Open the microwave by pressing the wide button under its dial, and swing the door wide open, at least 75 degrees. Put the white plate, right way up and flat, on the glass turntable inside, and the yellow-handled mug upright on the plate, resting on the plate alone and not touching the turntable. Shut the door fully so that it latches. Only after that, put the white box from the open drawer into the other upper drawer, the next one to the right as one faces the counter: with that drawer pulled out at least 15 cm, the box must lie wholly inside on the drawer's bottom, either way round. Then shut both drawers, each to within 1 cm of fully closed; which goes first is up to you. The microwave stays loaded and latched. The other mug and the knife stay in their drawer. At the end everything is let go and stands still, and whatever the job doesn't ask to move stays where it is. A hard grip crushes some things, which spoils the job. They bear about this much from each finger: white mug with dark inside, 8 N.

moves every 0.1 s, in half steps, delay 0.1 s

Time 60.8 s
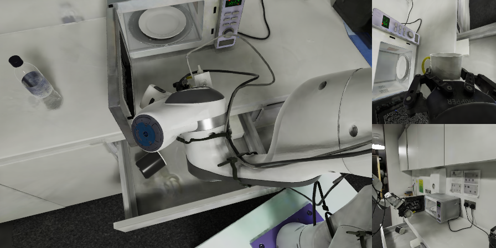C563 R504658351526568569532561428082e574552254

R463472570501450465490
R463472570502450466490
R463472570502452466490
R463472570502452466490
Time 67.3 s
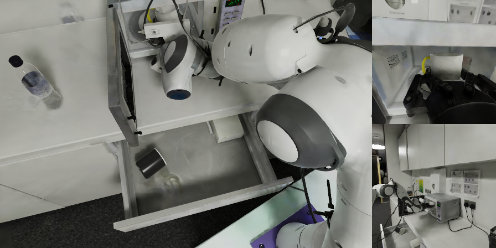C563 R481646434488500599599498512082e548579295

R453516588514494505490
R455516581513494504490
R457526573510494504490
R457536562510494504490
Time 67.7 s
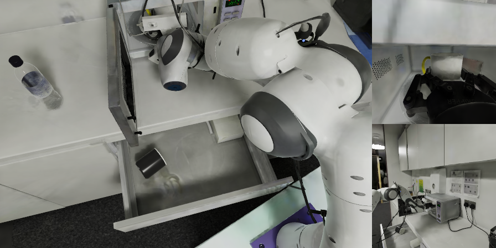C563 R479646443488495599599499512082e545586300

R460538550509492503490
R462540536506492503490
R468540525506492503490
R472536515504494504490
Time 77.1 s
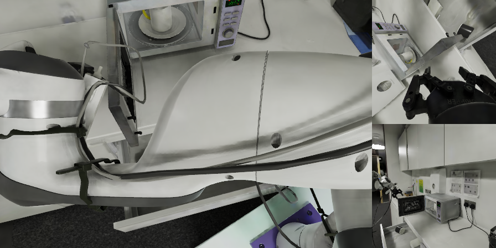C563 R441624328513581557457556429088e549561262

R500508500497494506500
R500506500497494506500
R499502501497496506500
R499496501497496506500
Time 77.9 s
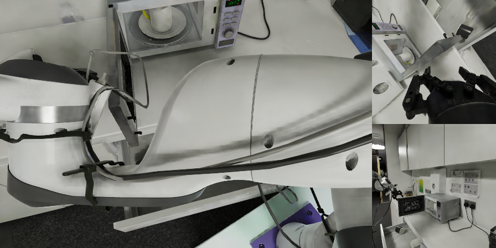C563 R441628328512582557457556429088e550561262

R500488500499496504500
R504490499
R506492494
R506494494
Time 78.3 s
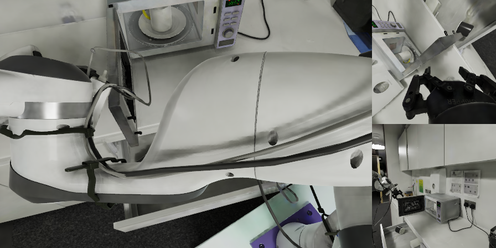C563 R441626329510582557456555428088e551560262

R504498496
hold
hold
hold
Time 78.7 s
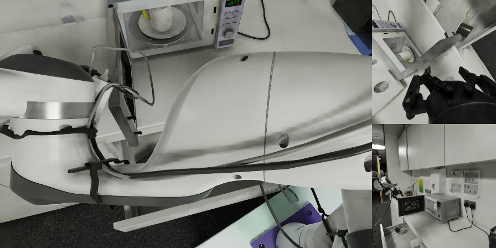C563 R441626328509582556457554428088e552560261

hold
hold
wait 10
R526504505500500503460
R555510509499500504460
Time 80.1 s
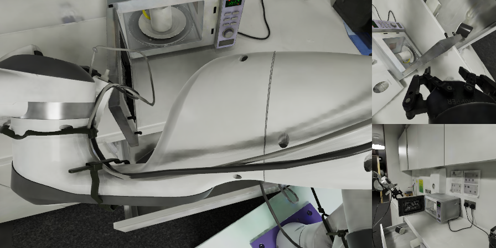C563 R441626328509582556457554428086e553559261

R562510507500500503460
R585508507500500506460
R599506504502500507460
R602506504502502507460
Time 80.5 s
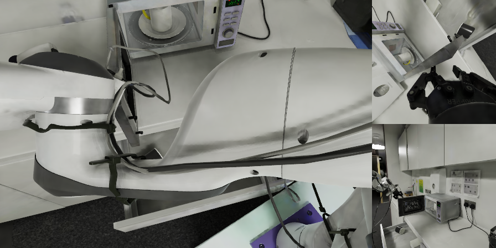C563 R448628331507583556456553427048e558557259

R612506511502502510460
R616506515502502513461
R622508521502502516470
R602506512500502511479
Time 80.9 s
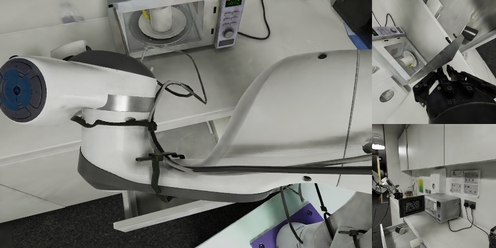C563 R460629334502582557452551428012e568553254

R602506512500502511489
R601504514499502513500
R606506519499502516500
R592504514499502513500
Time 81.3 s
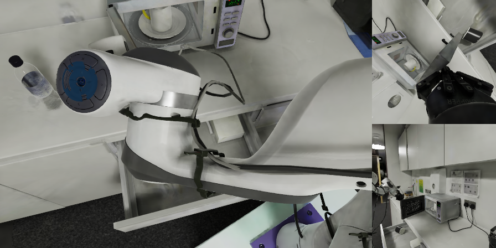C563 R473630339497582557447547429000e578551248

R594504521499502513500
R592506525499502513500
R597508535497502514500
R581510528497500511500
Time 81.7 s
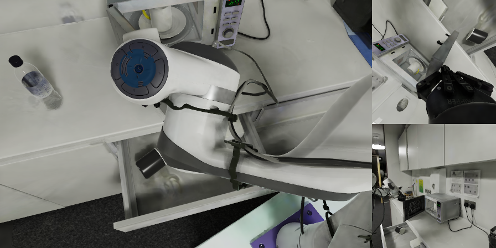C563 R483629344493582557444544430000e585551245

R581512531496502513500
R580514535495502514500
R584516542493502516500
R571518533495502511500
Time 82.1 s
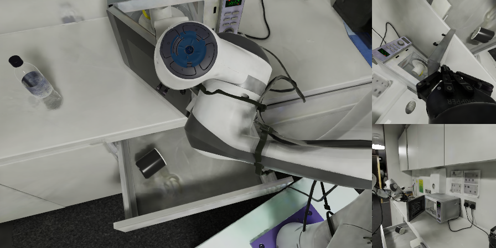C563 R492629352488582557440539430000e590551243

R570520537495502511500
R564522543493500513500
R566518555493500516500
R556510546495500511500
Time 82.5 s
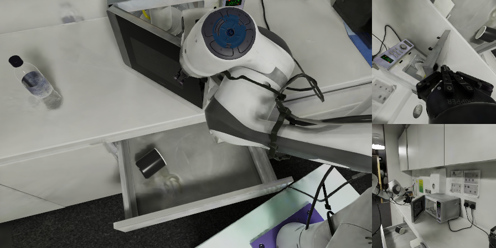C563 R501631359483582555437534430000e592551243

R552510553495500511500
R543512559495500511500
R544514570493500513500
R532514559493500510500
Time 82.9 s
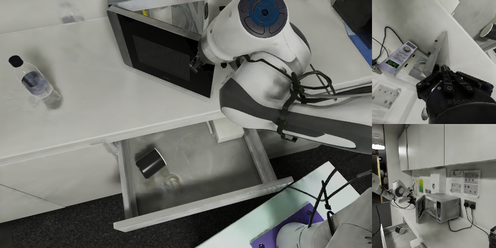C563 R510632368478582553434528430000e594551246

R525514566493500510500
R518510573493500513500
R520510586493500513500
R515508570494500509500
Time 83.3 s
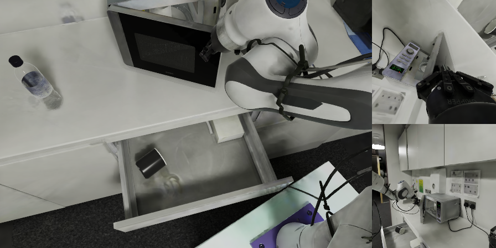C563 R515633378473582551432521430000e593551251

R511510578494500509500
R504510582494500509500
R501508582494500509500
R502508593493500507500
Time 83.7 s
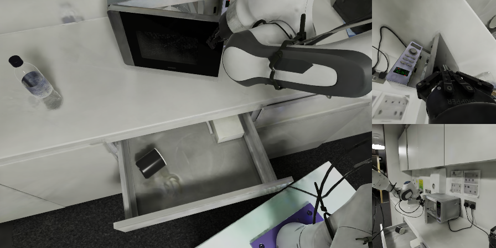C563 R518634388469582548430514430000e588552258

R502510599492500509500
R499510585492500506500
R493508577493498502500
R487506568494498500500
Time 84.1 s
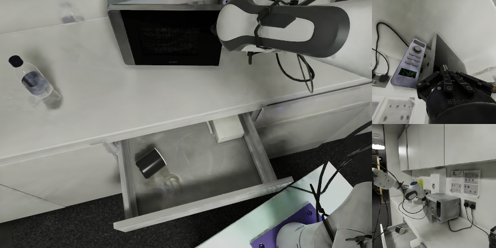C563 R520635400465581547428508431000e580553265

R481504560493496502500
R481502554493496502500
R483502553494496500500
R485502550494498500500
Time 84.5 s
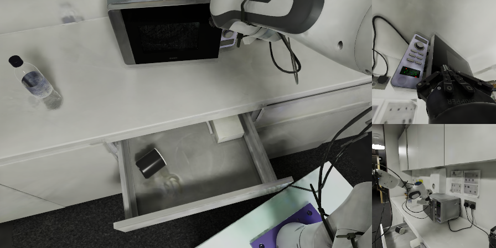C563 R519635408463581545428506431000e573555270

R485502550
R485502547494498500500
R485500553496498501500
R485498561
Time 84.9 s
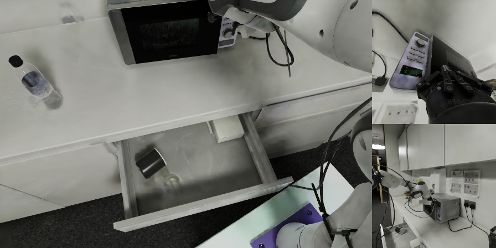C563 R518636412461582542428502431000e569557273

R484500568500500500500
R483500575
R482500580501500499500
R483502578501500499500
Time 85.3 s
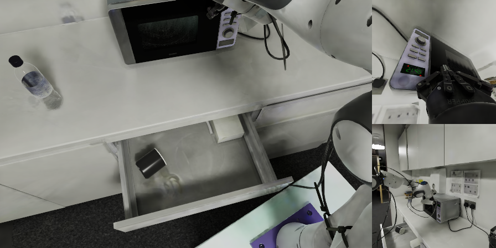C563 R517636416460582540428499430000e566559277

R486498570
R486496570507502498500
R504496545510504496500
R520498519513506496500
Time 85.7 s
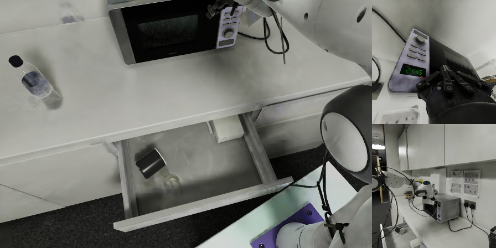C563 R517636416457583535430494429000e565560279

R531498502513506496500
R546498478513506496500
R554494452510504496500
R551492433506500497500
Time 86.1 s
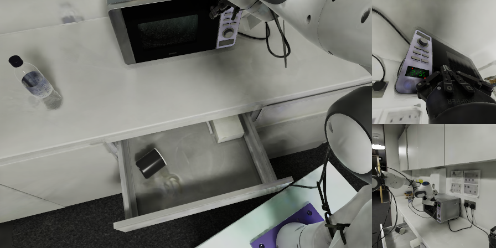C563 R522637417460582541427499432000e568559277

R534490430
R526492427
R520494433
R519498437
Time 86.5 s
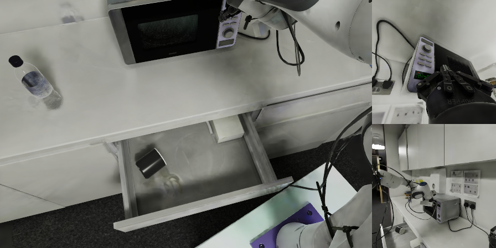C563 R528636410460582542427500431000e574556272

R515498442
R510498449
R508498455
R506498459
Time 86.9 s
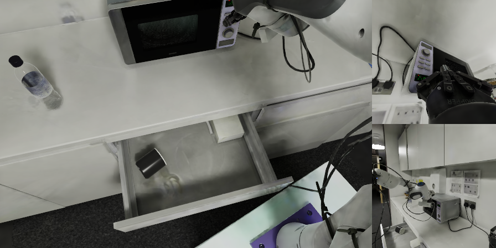C563 R530636405460582542428500431000e579554268

R506498462
R506498462
R505498466
R501498470
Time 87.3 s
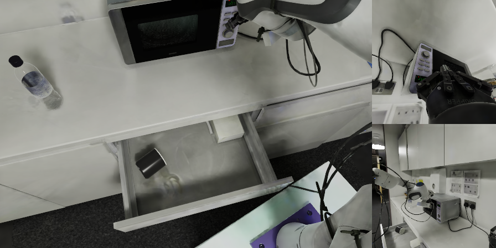C563 R532636403460582541428500431000e581553266

R498498476
R497498480
R495498482
R495498485
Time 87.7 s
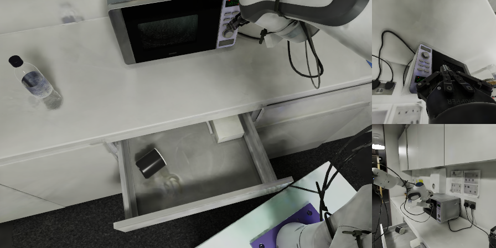C563 R532636402460582541428500431000e583553265

R495498485
R498498490
R503500494
R503500500
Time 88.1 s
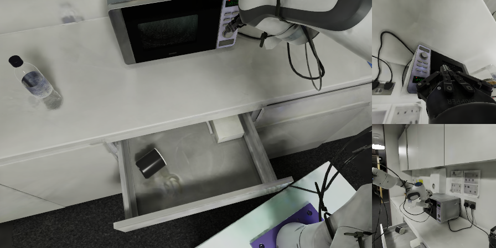C563 R531636400460582541428500431000e584552264

hold
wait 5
R509504503499502499500e497500503
R534516505494510503500e500500503
R572536506487520507500e501500504
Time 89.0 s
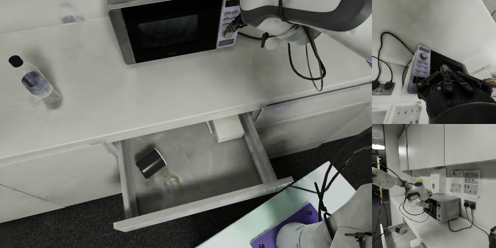C563 R532636399460582541427499431000e584552264

R617558502479532513500e506502506
R658578494472542520500e509502508
R686592483467552529500e511502508
R705600467462560536500e514502511
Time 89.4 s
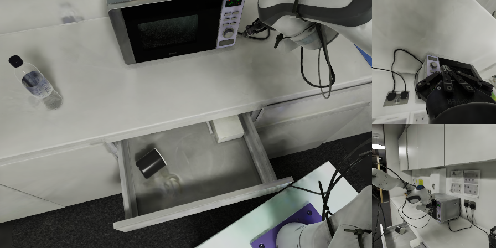C563 R554646400462583540415487448000e586553264

R717604451464566543500e517502511
R721602435467572549500e521502510
R718598421470578554500e524502509
R709590410476582557500e528504508
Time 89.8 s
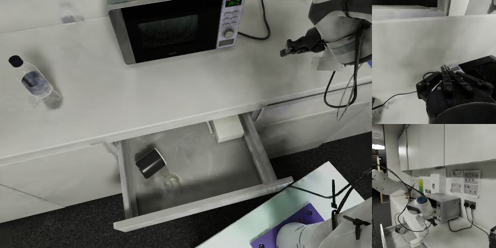C563 R589662391460582540409461489000e590553265

R698580402481584560500e530504507
R685568398490584560500e533504504
R672558397497584558500e533504501
R660546401504584557500e534504499
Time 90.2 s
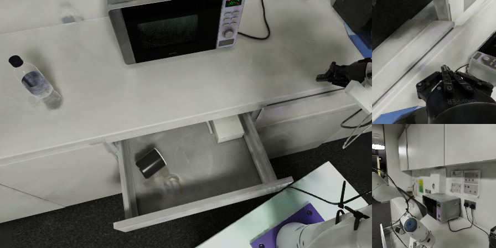C563 R621675375459575552429438533000e595553265

R647536406508580552500e534504497
R631528413512574545500e534504497
R613520423513566538500e531504494
R594514438515558531500e528504494
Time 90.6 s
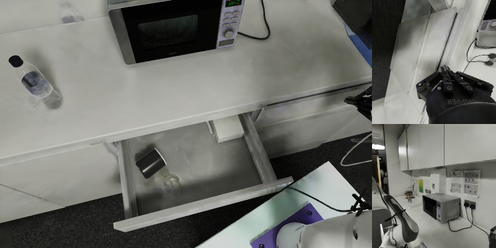C563 R645681357469564570467424556000e599554264

R570508454515544522500e523502494
R546502475513530515500e517502497
R525496494511516508500e510502501
R510494507510508504500
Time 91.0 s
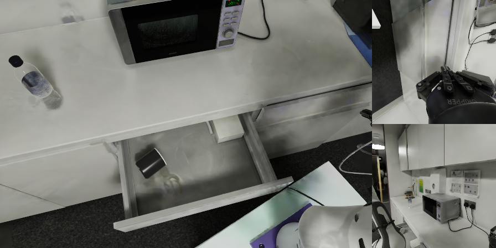C563 R652683351476560576482420558000e601554263

R504492513509504503500
R502492513507502501500
R503494511507502501500
R507494510507502501500
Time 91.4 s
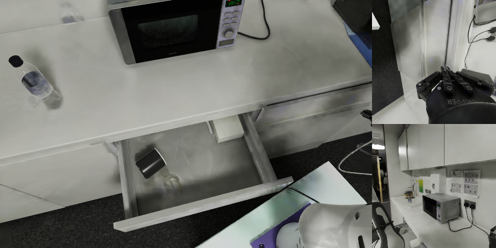C563 R652683351476560576483420557000e602554263

R506494508507502501500
R506496506
R506498506
R504500504
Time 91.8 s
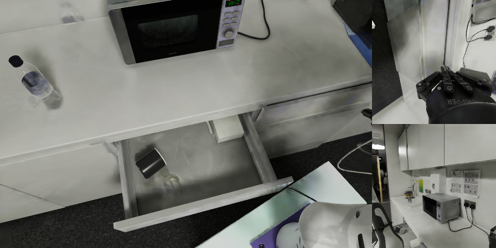C563 R652682352476557578484418555000e602554263

R503500503
hold
hold
hold
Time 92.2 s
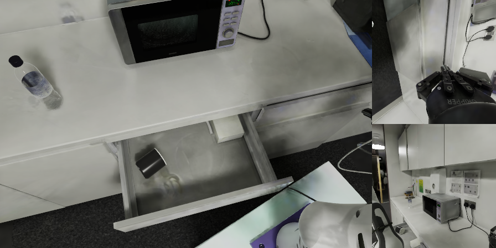C563 R653682352476557578484418555000e602554264

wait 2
R495524517503500500540
R491548536507500501540
R489562543507500501540
R488578550506498503540
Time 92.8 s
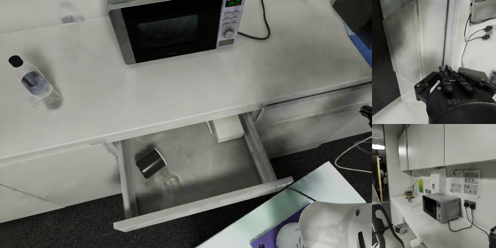C563 R651685356477554581485416551020e604556269

R490584557506498503533
R492574554504498501524
R493564560503498500515
R488554567503498500507
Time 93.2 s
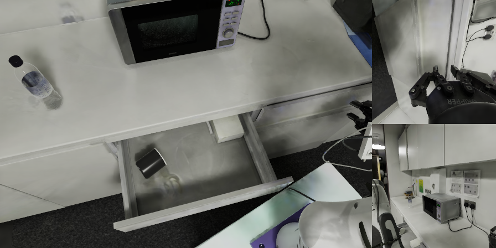C563 R649695363475550583486414548053e608562282

R486538572
R484530574
R486524567
R487518560
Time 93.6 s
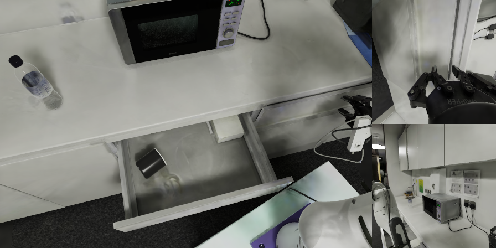C563 R647700374474548584486412546053e609567290

R491520544
R495524534493502499500
R498528520493502499500
R500532508493502499500
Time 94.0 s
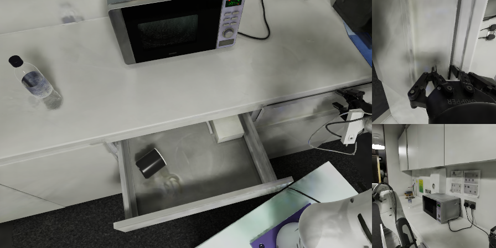C563 R645701380474547584485412545053e609569294

R501536501493502499500
R501540499493502499500
R501544493494502497500
R503558486494502497500
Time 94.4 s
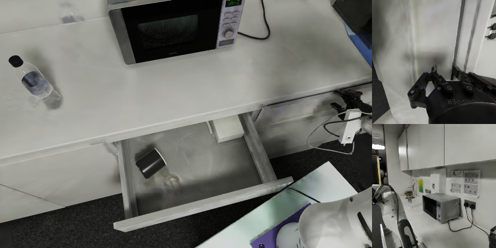C563 R645703381474547584486412545053e609571296

R507560473493500499500
R509562459490500499500
R513562440489500497500
R518564420486502495500
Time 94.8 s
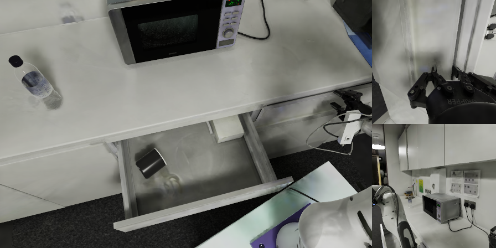C563 R646703381473544586487410542053e611572296

R522564399484502496500
R528564379482502496500
R532564361482502496500
R534564349480502495500
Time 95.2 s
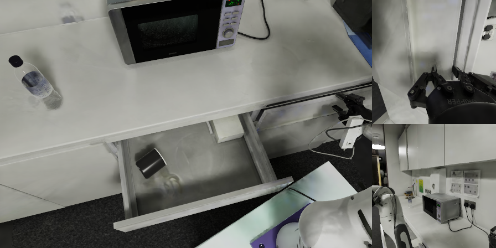C563 R647704375473541587487409539054e612571295

R530562371479502493500
R530562368477502495500
R530562365477502495500
R526562384477502495500
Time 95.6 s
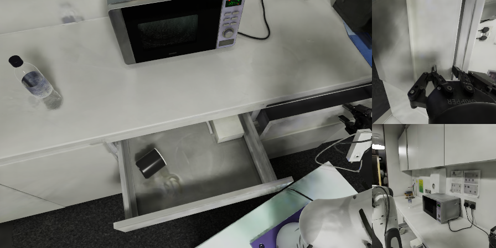C563 R650704363473541587487409539054e615570292

R529562375477504495500
R530562365477504495500
R528562382477502495500
R529562372477502495500
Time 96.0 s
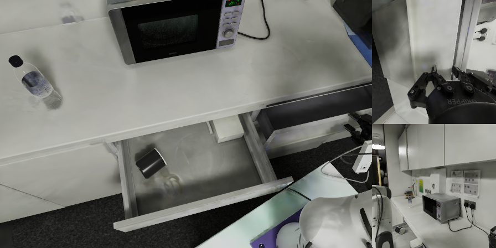C563 R652704353473541587487409539054e618569289

R530562365477502495500
R526562384477502495500
R529562375477502495500
R530562371477502495500
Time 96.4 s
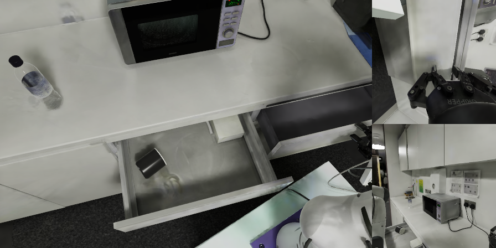C563 R655704341473541587487409539054e621569285

R529562372476502493500
R529560375477502495500
R524560398477502495500
R517560422477502495500
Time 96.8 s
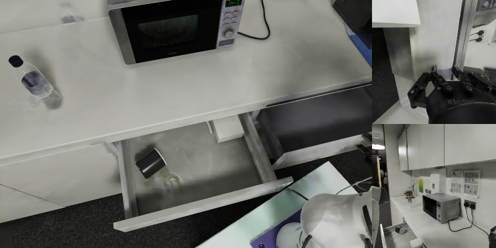C563 R658704332473541587487409539054e623569283

R510540452477502495500
R505520474477500495500
R500494489476500496500
R496470499474500495500
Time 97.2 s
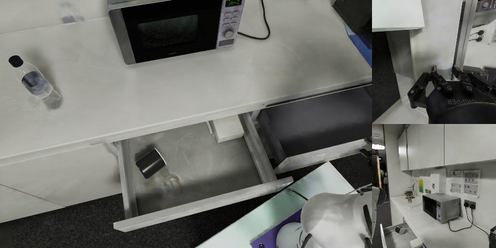C563 R658704330474543586486410541053e621567281

R483430506467502493500
R469390512463502492500
R454354514463502492500
R445328514464504491500
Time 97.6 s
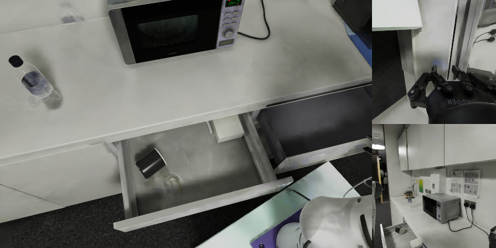C563 R658696332475560576481420557053e611559270

R453362505479506493500
R465406496491508494500
R473454485497508497500
R478492479496504499500
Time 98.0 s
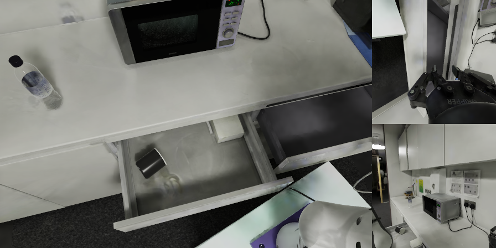C563 R654679335478565572480424562053e598552249

R484504482494502500500
R490504487494502500500
R494500492
R496494499
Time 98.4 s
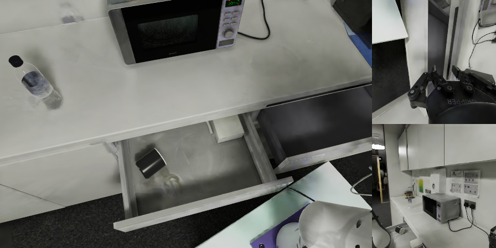C563 R652680333478567571480426564053e597552245

R497492500
R499494501
hold
hold
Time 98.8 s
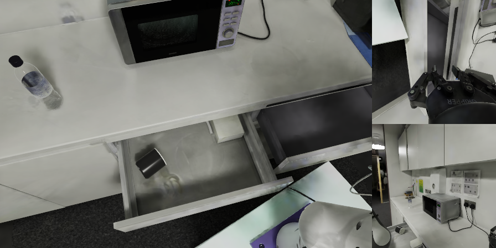C563 R652679333479567571480426564053e596551243

hold
hold
hold
hold
